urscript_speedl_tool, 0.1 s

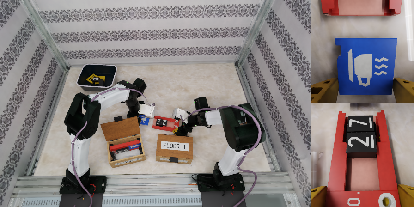R 81 876 453, -75 64 15, 20 0 98, 70. L -107 863 489, 18 98 -7, -20 -3 -98, 55. Camera 893, -2 83 56, 100 3 0

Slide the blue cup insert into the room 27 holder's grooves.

speedl(in_tool([0.000, 0.000, 0.000, 0.00, 0.00, 0.00]), a=5) # right
rq_move(94) # right
speedl(in_tool([0.000, 0.000, 0.000, -0.01, 0.03, 0.01]), a=5) # left
rq_move(122) # left
